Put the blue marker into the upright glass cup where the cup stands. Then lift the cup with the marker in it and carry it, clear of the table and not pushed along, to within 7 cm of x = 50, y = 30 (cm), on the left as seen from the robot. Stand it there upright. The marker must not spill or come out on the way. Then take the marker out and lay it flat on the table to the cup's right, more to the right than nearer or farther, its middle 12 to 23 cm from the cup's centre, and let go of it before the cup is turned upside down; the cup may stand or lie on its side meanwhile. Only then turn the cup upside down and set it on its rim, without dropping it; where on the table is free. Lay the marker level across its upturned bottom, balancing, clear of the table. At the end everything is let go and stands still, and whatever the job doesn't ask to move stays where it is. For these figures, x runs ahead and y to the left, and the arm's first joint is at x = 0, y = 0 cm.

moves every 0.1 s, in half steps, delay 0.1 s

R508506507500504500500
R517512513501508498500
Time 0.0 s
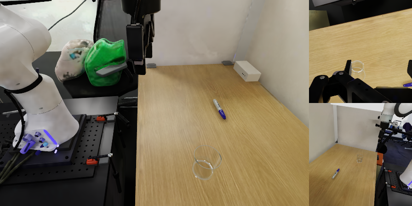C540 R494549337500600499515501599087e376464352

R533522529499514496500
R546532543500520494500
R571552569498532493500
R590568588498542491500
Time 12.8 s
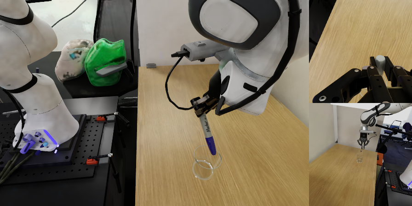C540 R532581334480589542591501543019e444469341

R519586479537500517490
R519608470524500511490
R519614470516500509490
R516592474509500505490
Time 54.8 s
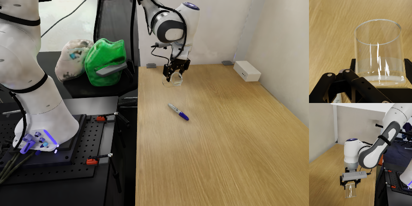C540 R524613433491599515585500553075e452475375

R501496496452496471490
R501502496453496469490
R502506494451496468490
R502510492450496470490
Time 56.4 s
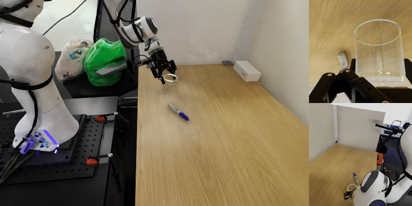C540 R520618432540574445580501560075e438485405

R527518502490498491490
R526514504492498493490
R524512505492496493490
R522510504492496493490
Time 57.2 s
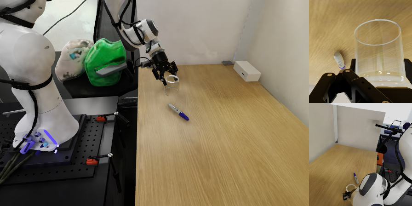C540 R523620432543571444580500561074e439487407

R505506504
hold
hold
hold
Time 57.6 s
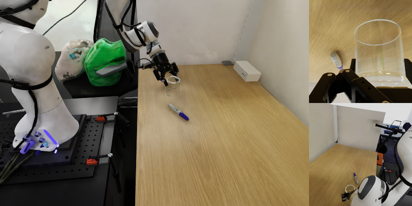C540 R524621433544569443579500561074e440490409

R497500497
R497498497
R497498497
R497498497
R497498497
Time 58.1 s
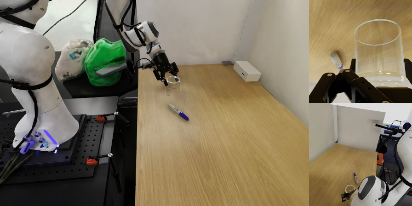C540 R524621433544569443579500561074e440490409

R497498497
R497498497
hold
hold
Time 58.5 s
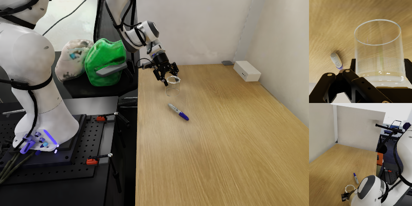C540 R524621433544569443579500561074e440490408

R496498499500500500514
R496498499500500500513
R496498499500500500513
R496500499500500500508
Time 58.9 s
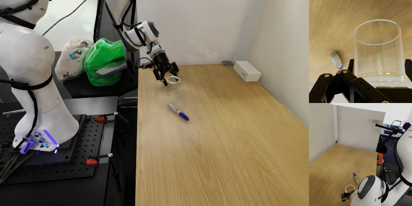C540 R524621433544569443579500561083e440490408

hold
hold
hold
hold
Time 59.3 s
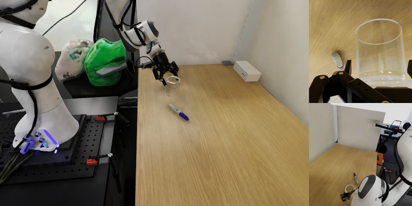C540 R524621432543569443580500561087e440489408

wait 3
R492486514
R481470528
R477434535508500507500
R474402538519500514500
R488396498534502527500
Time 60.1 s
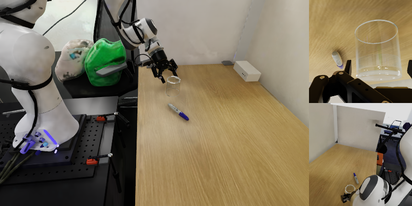C540 R522617436544571444579499561087e439486406

R502402452545500539500
R515442394549500544500
R521478356552498543500
R518508338549498540500
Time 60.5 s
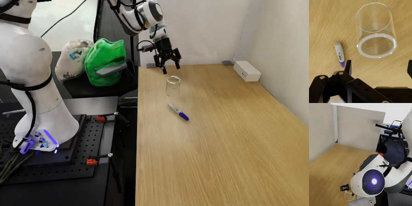C540 R524605431531586459580500560087e438475392

R511524340548496535500
R510528348546496533500
R513526353545496530500
R516520371541496525500
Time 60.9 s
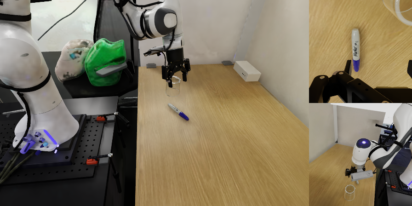C540 R527608405513597479581502559087e441469376

R521516387537496522500
R519510424527496514500
R516506453520496508500
R512502483513496504500
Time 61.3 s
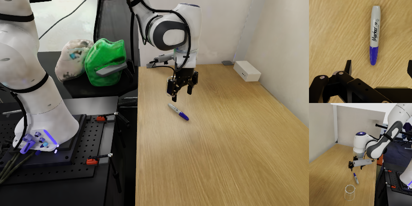C540 R529611386501600495581502559087e444468367

R508502500510496503500
R507502504506496500500
R507502504
R508502500
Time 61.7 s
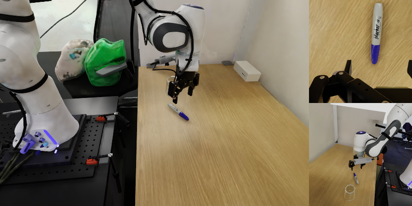C540 R529611385500600498580501561087e444468366

R511500499
R511500497
R511500497
R510500501
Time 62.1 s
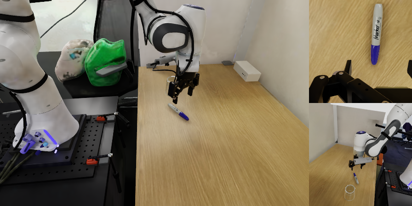C540 R530611385500600499579501561087e444468365

R508502502
R505502504
R503502503
R504502501
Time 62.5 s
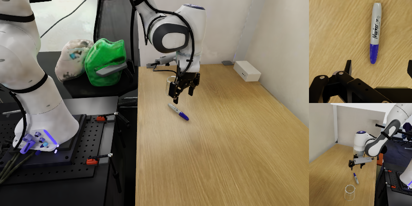C540 R530611385500600500579500561087e444468365

R504502501
R502502501
R502504501
hold
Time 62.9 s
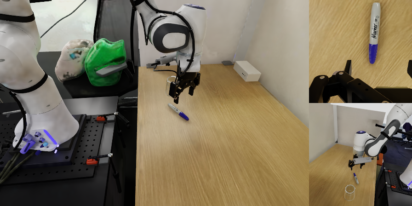C540 R531611385500600500579500561087e445469365

hold
hold
hold
hold
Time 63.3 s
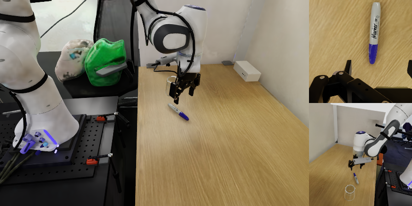C540 R531612385500600500579500561087e445469365

R500522500500502500482
R499546502500502500482
R499580502500504500461
R499604504499504502471
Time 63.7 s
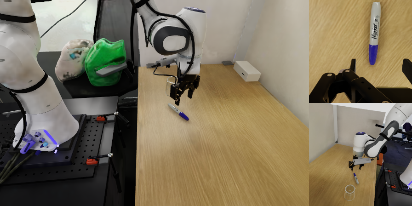C540 R531614385500600500579500561071e447470366

R499602502499502502479
R503588503500502500489
R508564502
R508544502
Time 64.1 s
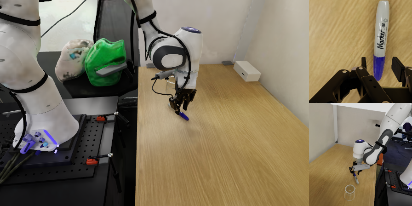C540 R530629385500600500580501560045e455476369

R508524502
R506510502
R504502501
hold
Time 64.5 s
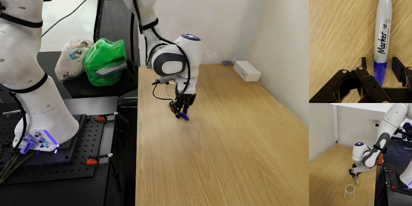C540 R530633386500600500580500560045e459479370

hold
hold
hold
hold
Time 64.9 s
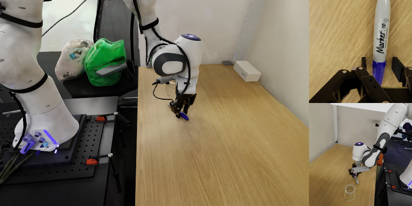C540 R531633386500600500580500559045e459480370

hold
R498500499500498500460
R498500499500498500460
R498500499500498500460
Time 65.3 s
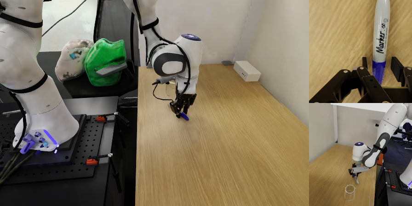C540 R531633386500600500580500559038e459480370

R499500498500500500467
R499500498500500500476
R499500498499500502479
R498500499499500502479
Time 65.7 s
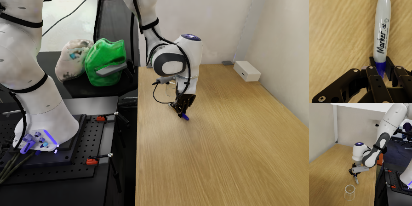C540 R531633386500600500580500560021e459479370

R498500499499500502479
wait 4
R498474499
R498450499
R498400499
R500354500
R494330525
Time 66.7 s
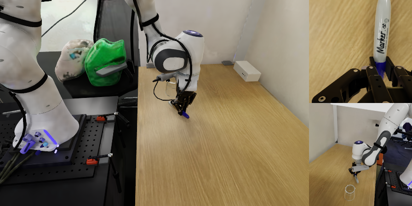C540 R531628386499600500580501560021e456477369

R487322548
R475368597
R468418634
R464468660495504496490
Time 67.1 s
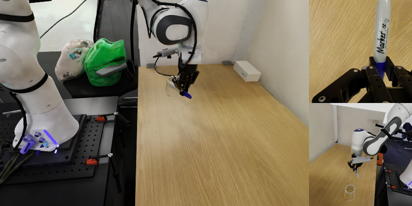C540 R531605395499600502579500561021e443468367

R467498670494504498490
R477510660494504498490
R487514647494506498490
R501514609494506498490
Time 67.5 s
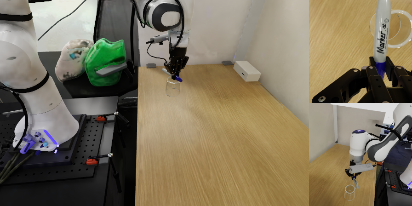C540 R524603421499600503578499562021e440468373

R507514575494506498490
R513510539494506498490
R514506517492506498490
R513502504492506498490
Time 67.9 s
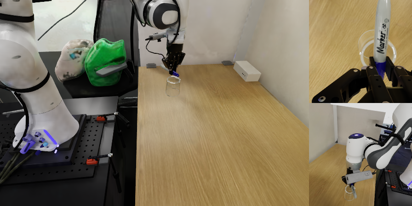C540 R523604433499600503579499562021e443471377

R510500503494506498490
R510500503495506496490
R508502502495506496490
R506502502495504496490
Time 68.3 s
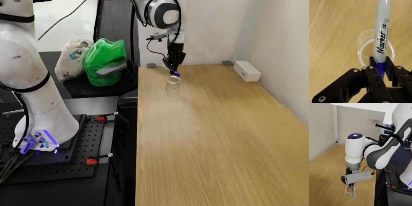C540 R523604433499600502579500561021e443471378

R504502501
hold
hold
hold
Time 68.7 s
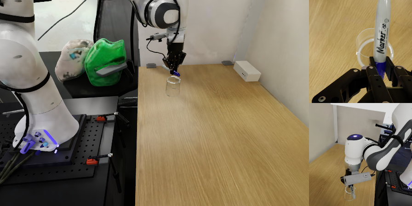C540 R524604434500600500580500560021e443471379

hold
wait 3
R498510499
R501520498
R501526498
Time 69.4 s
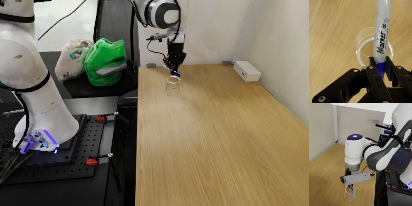C540 R524605433500600499580500560021e444472379

R502524499
R504522501
R508520502
R509520505
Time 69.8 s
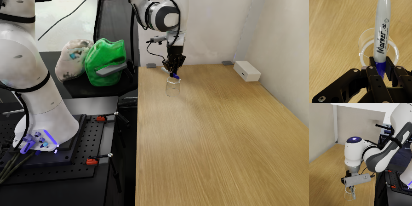C540 R523608432499600498580502560021e445473380

R509522505
R509522505
R509516505
R509510505
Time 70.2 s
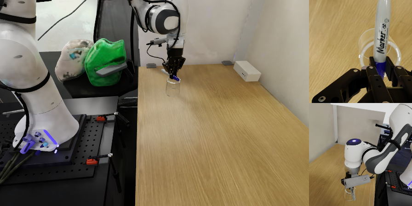C540 R523610432498600498580502560021e446474380

R509504505
R509502505
R505502504
R504502501
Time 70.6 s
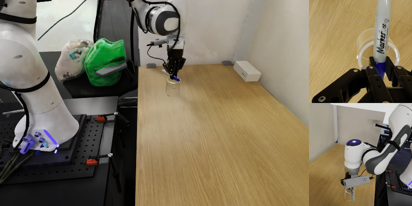C540 R524611433500600499580501560021e447474381

hold
hold
hold
hold
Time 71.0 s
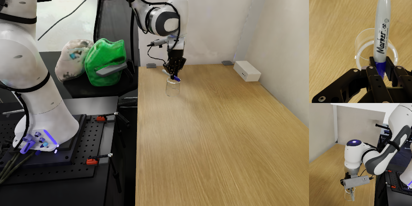C540 R525611433500600500580500560021e447474381

hold
R499500498502500501529
R499500498502500501529
R497500497501500502529
R496500499499500502521
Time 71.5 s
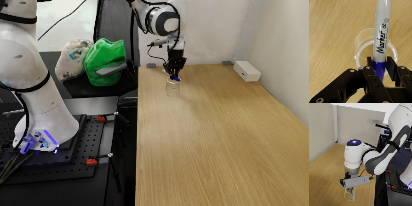C540 R525611433500600500580500560033e447474381

R496500499499500502512
R496500499
R496500499
R496500499
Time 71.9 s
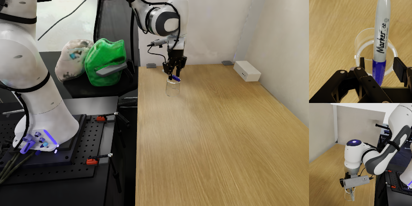C540 R525611433500600500580500560050e447474381

hold
hold
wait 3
R499482502
R499464502
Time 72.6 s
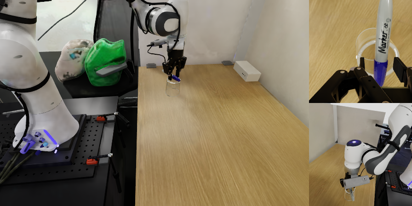C540 R524611433500600499580501560050e447474381

R501436502502500501513
R501412502502500499513
R499390502502500499528
R498380501502500501519
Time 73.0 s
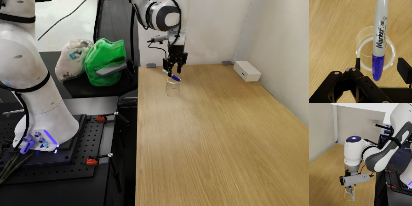C540 R525605433500600499580501560062e444472379

R495396503502500501524
R495418503502500501516
R495450503502498501507
R494476505
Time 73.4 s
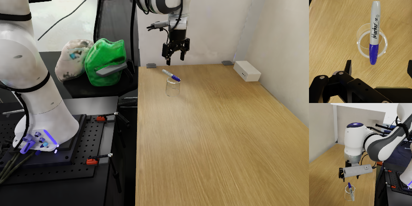C540 R525591432500600499580501559087e438468375

R496490505
R498494506
R498494506
R498494506
R499494504
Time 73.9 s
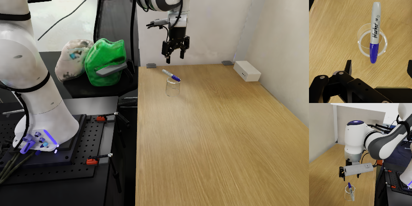C540 R524590432500600499580501560087e437467375

R499494502
R502494501
R500494500
R500496500
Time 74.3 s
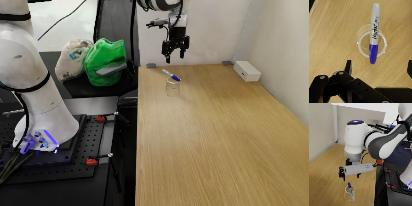C540 R524589433500600500580501560087e437467374

hold
hold
hold
hold
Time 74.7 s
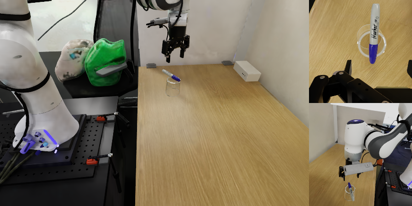C540 R524589433500600500580501560087e437467374

hold
hold
hold
hold
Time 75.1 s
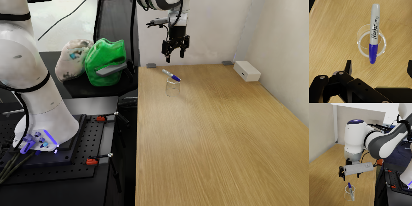C540 R524589433500600500580501560087e437467374

hold
hold
hold
hold
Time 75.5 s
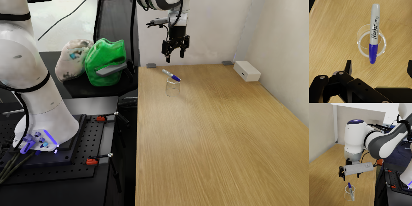C540 R524589433500600500580501560087e437467374

hold
hold
hold
hold
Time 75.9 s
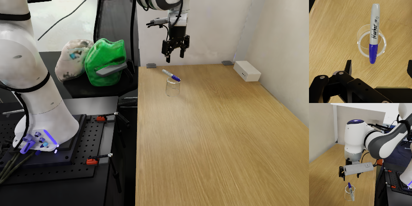C540 R524589433500600500580501560087e437467374

done
